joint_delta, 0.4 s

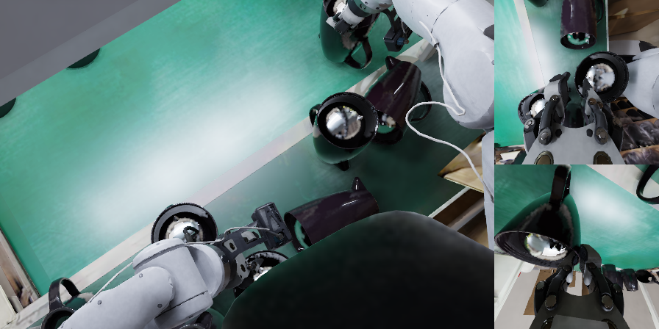R joints 25 -68 -84 -41 -130 34 -39, 604 -399 197, 25 8 -97, -49 87 -5, 4. L joints 31 -50 -21 -130 26 -9 -71, 247 -5 232, 1 -50 -86, -100 -2 0, 21. Camera 184 38 1045, 26 -13 -96, -45 -89 0

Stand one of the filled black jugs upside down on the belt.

R496505497505494508505496
